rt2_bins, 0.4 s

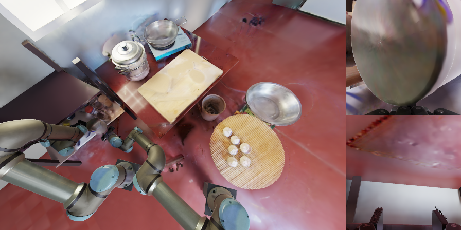R 263 696 -11, 26 80 -54, -95 31 1, 59. L 291 819 79, 68 -10 -72, -69 23 -68, 0. Camera 158 -78 1029, 34 17 -93, 22 -97 -10

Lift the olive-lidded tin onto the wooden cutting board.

0 128 128 132 128 128 128 82 128 128 133 128 128 128 255
